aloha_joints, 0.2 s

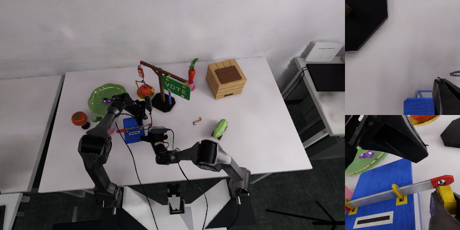R joints 70 123 -66 74 -49 -14, 310 109 75, 86 31 -40, 13 -90 -41, 13. L joints -12 106 -80 -21 60 78, 368 132 107, 8 -34 -94, -99 -12 -4, 0. Camera -148 1 1034, 49 -1 -87, -7 -100 -3
[-0.215, 1.844, -1.405, -0.371, 1.048, 1.369, 0.00, 1.214, 2.143, -1.157, 1.284, -0.850, -0.238, 0.13]

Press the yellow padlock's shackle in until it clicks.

[-0.215, 1.844, -1.405, -0.371, 1.048, 1.369, 0.00, 1.214, 2.140, -1.156, 1.282, -0.853, -0.232, 0.00]
